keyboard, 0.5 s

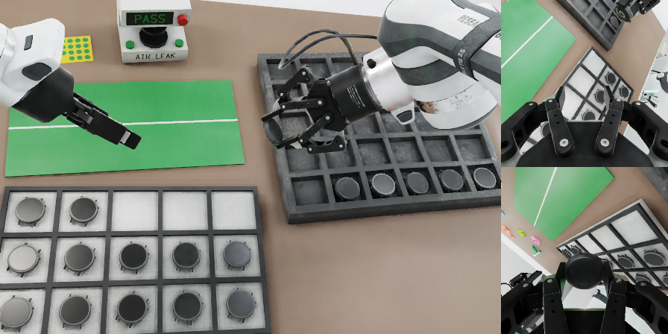R 142 682 484, -73 68 -8, 56 52 -64, 46. L -88 670 445, 69 72 5, 56 -49 -67, 60. Camera 858, 13 85 51, 99 -15 0

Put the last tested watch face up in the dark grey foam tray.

R> d43 f38 s10 i2 l20 x40 L> a15 f41 s31 k2 j21
